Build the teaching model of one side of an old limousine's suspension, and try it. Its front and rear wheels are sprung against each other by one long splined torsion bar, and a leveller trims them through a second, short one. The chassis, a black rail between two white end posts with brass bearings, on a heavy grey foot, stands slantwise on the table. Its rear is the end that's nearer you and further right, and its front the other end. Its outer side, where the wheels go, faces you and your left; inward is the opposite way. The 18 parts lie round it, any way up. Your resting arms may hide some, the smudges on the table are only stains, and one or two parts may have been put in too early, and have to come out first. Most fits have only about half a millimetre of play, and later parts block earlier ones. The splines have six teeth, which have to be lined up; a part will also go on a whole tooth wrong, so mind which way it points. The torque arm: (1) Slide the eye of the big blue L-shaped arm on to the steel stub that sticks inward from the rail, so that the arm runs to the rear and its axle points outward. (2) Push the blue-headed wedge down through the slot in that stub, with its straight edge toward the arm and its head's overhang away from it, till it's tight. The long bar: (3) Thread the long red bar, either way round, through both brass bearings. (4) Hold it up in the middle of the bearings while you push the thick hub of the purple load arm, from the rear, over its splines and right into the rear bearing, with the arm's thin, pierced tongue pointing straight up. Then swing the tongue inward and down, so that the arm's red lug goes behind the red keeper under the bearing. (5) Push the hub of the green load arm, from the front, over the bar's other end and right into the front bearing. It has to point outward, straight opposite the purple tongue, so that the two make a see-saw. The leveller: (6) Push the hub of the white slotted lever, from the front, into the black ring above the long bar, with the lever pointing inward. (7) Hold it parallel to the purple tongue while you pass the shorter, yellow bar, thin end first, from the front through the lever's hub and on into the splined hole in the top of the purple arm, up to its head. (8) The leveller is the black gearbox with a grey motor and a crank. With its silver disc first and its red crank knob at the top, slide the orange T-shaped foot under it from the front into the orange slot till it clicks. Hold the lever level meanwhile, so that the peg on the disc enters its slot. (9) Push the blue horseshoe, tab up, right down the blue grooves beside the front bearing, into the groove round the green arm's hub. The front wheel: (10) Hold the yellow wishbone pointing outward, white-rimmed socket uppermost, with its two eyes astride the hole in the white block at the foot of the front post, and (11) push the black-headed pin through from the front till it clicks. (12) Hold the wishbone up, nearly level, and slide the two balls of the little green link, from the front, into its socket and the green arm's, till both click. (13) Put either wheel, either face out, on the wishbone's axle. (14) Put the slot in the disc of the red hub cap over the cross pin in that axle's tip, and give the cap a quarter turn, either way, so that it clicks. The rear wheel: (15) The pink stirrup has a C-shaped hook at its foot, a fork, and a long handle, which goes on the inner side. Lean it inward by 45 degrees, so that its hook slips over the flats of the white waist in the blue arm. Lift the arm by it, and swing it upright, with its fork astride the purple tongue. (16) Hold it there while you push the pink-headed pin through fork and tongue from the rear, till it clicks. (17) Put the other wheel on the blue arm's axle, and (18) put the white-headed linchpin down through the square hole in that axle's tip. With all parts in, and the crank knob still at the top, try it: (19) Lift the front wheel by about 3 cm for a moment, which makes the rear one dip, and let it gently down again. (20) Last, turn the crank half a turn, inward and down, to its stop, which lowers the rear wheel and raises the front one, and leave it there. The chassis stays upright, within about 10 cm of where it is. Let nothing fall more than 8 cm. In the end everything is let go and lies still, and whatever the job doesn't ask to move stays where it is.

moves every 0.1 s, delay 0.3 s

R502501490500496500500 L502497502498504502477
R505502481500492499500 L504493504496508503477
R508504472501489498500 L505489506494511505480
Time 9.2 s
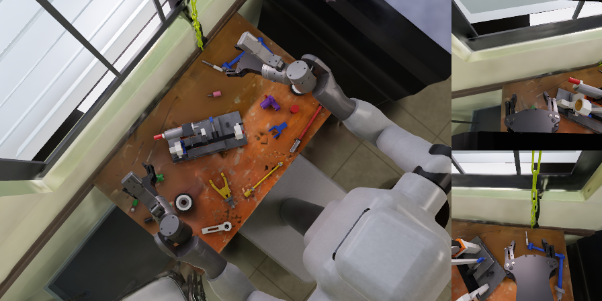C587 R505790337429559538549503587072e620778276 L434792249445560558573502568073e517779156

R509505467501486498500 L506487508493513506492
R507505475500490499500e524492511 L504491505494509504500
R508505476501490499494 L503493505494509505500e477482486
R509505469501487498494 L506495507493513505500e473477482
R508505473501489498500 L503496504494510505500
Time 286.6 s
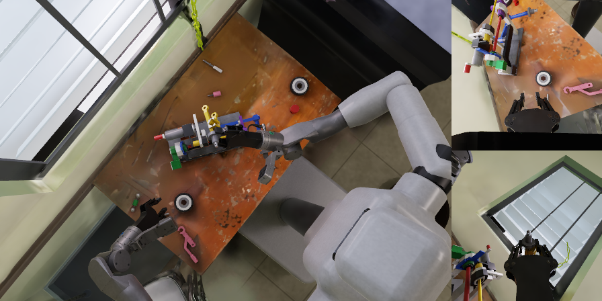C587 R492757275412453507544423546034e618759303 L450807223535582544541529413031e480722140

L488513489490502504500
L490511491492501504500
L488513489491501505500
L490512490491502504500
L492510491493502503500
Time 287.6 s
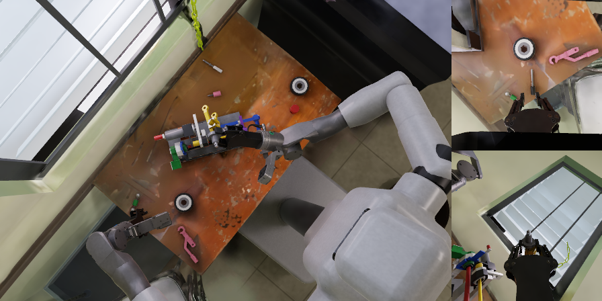C587 R492757274412453506544423546034e619759303 L438820212520597511531504405031e477721152

L494505494496501502500
L496504495497501502500
L499503497
L500502499
hold
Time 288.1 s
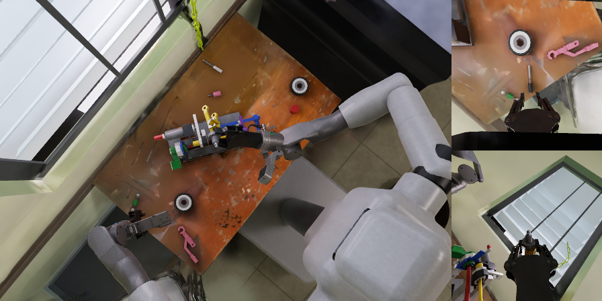C587 R492757275412453507544423546034e619760302 L435822210517598505530500404031e476720156

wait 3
L501508499499500500494
L502514499499500500494
L503513499
L502511498
L501510499
L502509498
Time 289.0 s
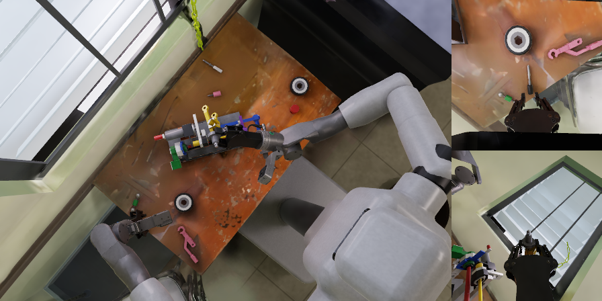C587 R492757275412453507544423546034e619760302 L436826210517599504529499404026e476722157

L502508499
L501506499
L501506499e500498504
L501507500e500498505
L500504499
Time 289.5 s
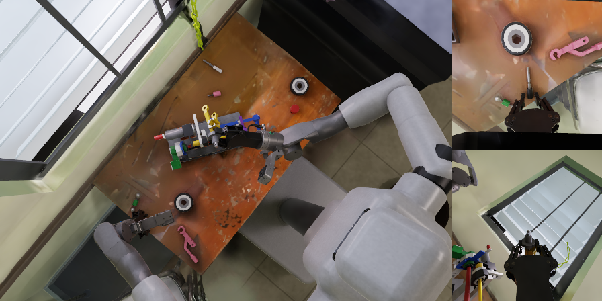C587 R492757275412453507544423546034e619760302 L436830210517599504530499405026e477724158

hold
L501502499
L501501499500500500475
L501501498500500500475
L500501498500500500486
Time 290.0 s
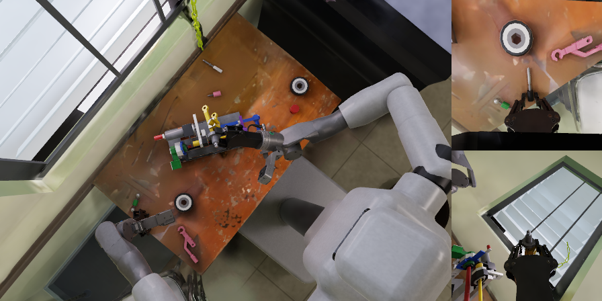C587 R492757275412453507544423546034e619760302 L437831210517599504530499404025e477724160

L500501499499500500486
L500501499499500500486
hold
L500501498
L500501498
hold
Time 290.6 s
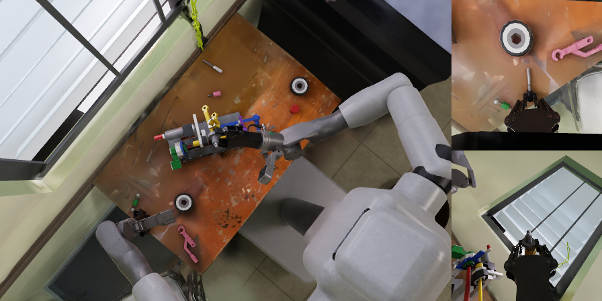C587 R492757275412453507544423546034e621758303 L437831210516599504530499404016e477723159

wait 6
R510491504502501501490 L501487500
R520483507505501502490 L501474501501500500490
R526478510506501503490 L496475517508500502490
R527477510506501504490 L495484529512501503490
R527477510507501504490 L496489532512502502490
R517486507505501502490 L497491521508501501490
R517493502504499497490 L496493525510501502490
R523495497504496493490 L496493536515501503490
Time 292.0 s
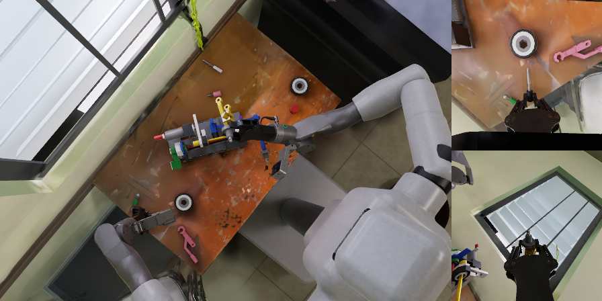C587 R504747279415448503549421537034e630752307 L437824216515598514528509404016e476720156

R521496498504497494490 L497493531513501502490
R508508492501496492490 L498494530512501502490
R498522485498494488490 L496493536515501503490
R497519487497495489490 L498493531513502502490
R497519487497496489490 L497493530512501502490
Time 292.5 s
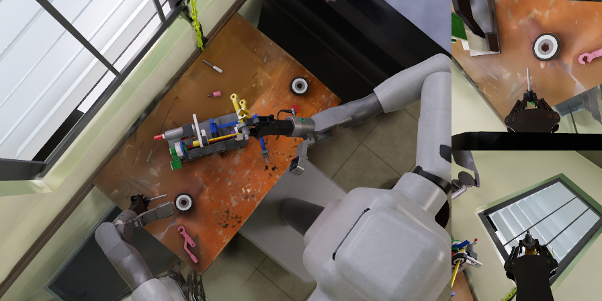C587 R512747278410457496539415535034e639743310 L435823229512594532526529408016e477722156

R495523485497495487490e503501498 L496492537515501503490
R496520487497495490490e503502498 L498493532512502502490
R497519487498496490490 L497494530512501502490
R496525483498495487490 L495492537515501503490
R497519485498495490490 L498494530512501502490
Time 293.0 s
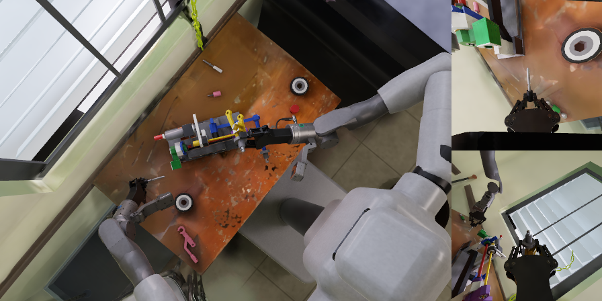C587 R510758270403477489516411543034e640742311 L435821245510585552521549416016e477726159

R498519483501495490490 L498494527511501501490
R499524479503494488490 L496493528512501502490
R500518483502495491490 L498494523509501502490
R502516481506494492490 L499495511504500500490
R504521476510493490490 L498495505
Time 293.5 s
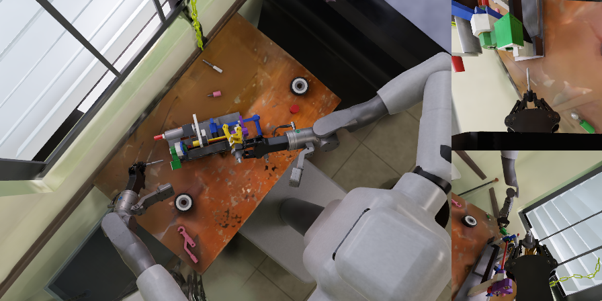C587 R508772261402499480492410542034e639742311 L433819259508572569517568428016e478730164

R503512483507495494490 L498495503
R506508483509495496490 L500495503
R509513479515493495490 L499495504
R508515476516493495490 L498495503
R505515477516494496490 L498495503
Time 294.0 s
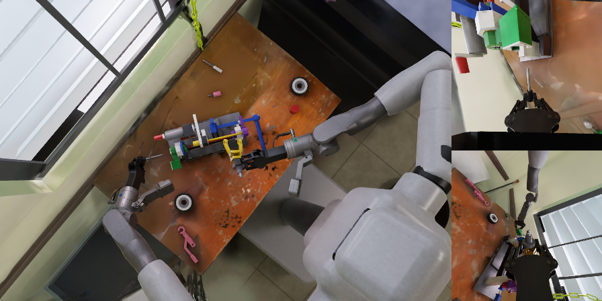C587 R510780253405516472476407527034e636742312 L433819261508570571517569430016e479732166

R496518477516494496490 L500495504
R488522479516495496490 L499495504
R489515487510497498490e480513496 L499495503
R485515491506499498490e480514494 L499495503
R477521493507500498490 L499495504
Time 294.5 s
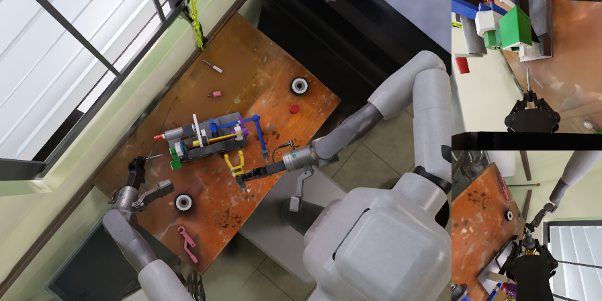C587 R510791242411534470466406495034e629745312 L433819261508570571517569430016e479732166

R473522491508499498490 L498495503
R482515494506500498490 L499495503
R481513497504501499490 L499495503
R475518497504501499490 L499495503
R470521497505502499490 L498495503
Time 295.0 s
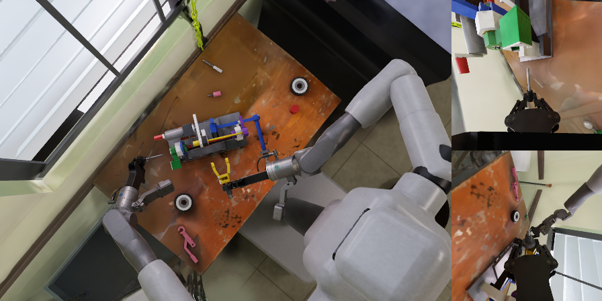C587 R500800238413541473462409483034e615752308 L433819261508570571517569430016e479732166

R480513498503501499490 L498495503
R481513498503501499490 L498495503
R474518499504502498490 L498495503
R470520497504502498490 L498495503
R480513498503501499490 L499496502
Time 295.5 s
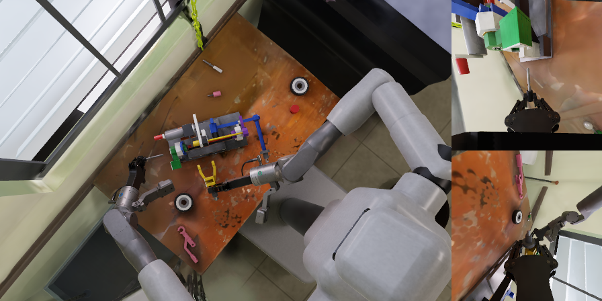C587 R489808237413545478460411478034e603756303 L433819261508570571517569430016e479732166

R480513499503501499490 L499496502
R474518499504501499490 L499496503
R472519498504501499490 L498496502
R481512499503501499490 L498496502
R486507506 L499496503
